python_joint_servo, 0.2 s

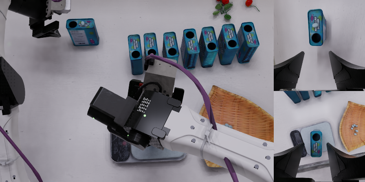R joints 64 109 98 -69 40 73, 241 8 164, 64 -16 -75, -21 -98 2, 61. L joints 7 149 150 -84 40 96, 527 290 106, 18 -63 -76, -98 -4 -20, 69. Camera 1 13 855, 39 5 -92, 4 -100 -4
right.servo_j([1.114, 1.902, 1.714, -1.203, 0.703, 1.272])
right.gripper.move(0.061)
left.servo_j([0.116, 2.599, 2.622, -1.472, 0.702, 1.683])
left.gripper.move(0.069)

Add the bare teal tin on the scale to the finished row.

right.servo_j([1.114, 1.895, 1.714, -1.202, 0.697, 1.272])
right.gripper.move(0.062)
left.servo_j([0.118, 2.614, 2.629, -1.477, 0.701, 1.682])
